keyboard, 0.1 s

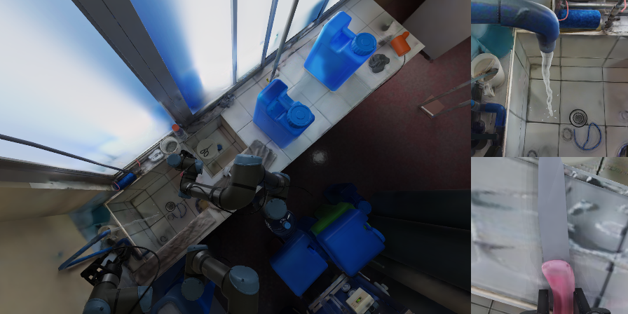R -342 1364 173, 0 100 0, 87 0 -50, 20. L -527 952 -264, -33 88 34, 73 1 68, 88. Camera 1378, 0 98 18, 100 0 0

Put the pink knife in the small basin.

R> r9 x20
